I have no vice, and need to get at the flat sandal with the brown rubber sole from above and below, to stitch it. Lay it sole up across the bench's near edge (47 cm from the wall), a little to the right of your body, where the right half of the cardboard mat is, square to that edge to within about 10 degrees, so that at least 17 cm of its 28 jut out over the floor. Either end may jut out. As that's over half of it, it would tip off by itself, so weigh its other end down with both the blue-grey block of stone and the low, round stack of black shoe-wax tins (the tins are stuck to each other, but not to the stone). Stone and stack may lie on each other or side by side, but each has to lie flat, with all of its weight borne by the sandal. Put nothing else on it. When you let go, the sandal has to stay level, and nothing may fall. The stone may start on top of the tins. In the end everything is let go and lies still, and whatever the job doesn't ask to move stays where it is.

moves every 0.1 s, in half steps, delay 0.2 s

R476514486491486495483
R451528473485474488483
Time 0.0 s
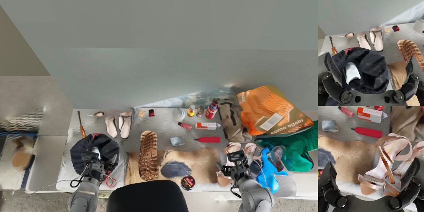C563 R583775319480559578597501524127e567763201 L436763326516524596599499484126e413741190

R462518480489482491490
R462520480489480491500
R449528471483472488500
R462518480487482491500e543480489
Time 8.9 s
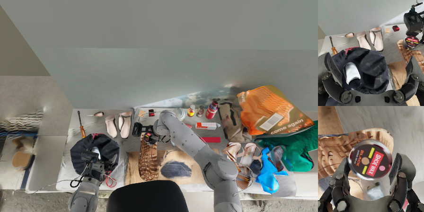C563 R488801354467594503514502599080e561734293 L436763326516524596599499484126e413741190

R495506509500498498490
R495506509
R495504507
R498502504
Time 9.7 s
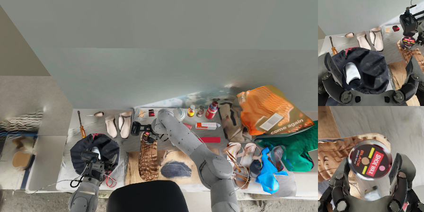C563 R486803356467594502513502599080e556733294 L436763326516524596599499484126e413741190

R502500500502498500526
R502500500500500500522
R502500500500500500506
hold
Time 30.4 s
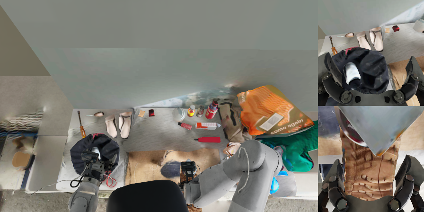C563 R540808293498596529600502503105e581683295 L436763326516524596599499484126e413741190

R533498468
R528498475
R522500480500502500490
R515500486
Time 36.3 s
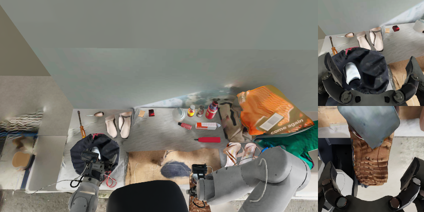C563 R550797283498600509600502501126e588665283 L436763326516524596599499484126e413741190

hold
hold
hold
hold
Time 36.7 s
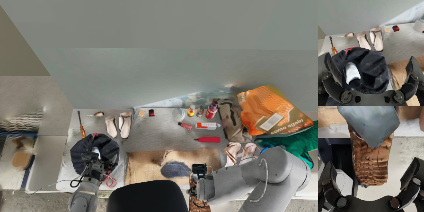C563 R550797283498600509600502501126e588665283 L436763326516524596599499484126e413741190

hold
hold
hold
hold
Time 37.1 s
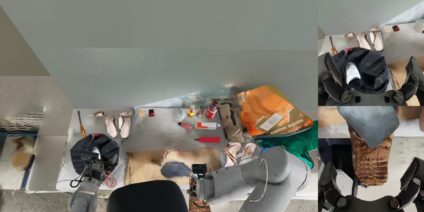C563 R550797283498600509600502501126e589665283 L436763326516524596599499484126e413741190

hold
hold
hold
hold
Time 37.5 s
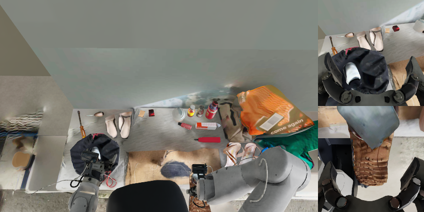C563 R550797283498600509600502501126e589665283 L436763326516524596599499484126e413741190

done
